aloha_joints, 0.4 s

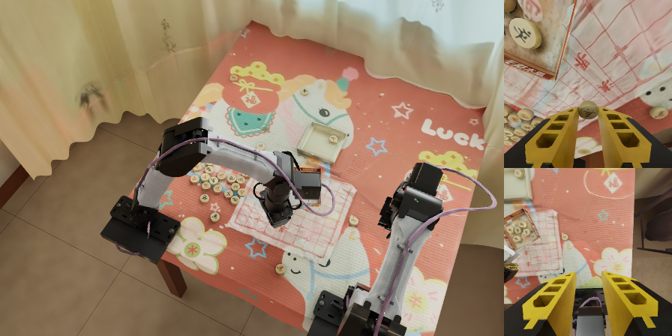R joints 0 58 67 -80 0 0, 190 -312 226, 33 0 -94, -1 -100 0, 34. L joints -64 116 82 -59 0 -24, 158 -14 44, -2 3 -100, -64 -77 -1, 25. Camera -367 -210 1223, 46 23 -85, 44 -90 0
[-1.111, 2.017, 1.429, -1.022, 0.009, -0.420, 0.26, 0.002, 1.009, 1.163, -1.391, 0.005, 0.003, 0.36]

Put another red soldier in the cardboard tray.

[-0.919, 2.034, 1.644, -0.999, -0.100, -0.370, 0.18, 0.002, 1.009, 1.163, -1.391, 0.005, 0.003, 0.36]
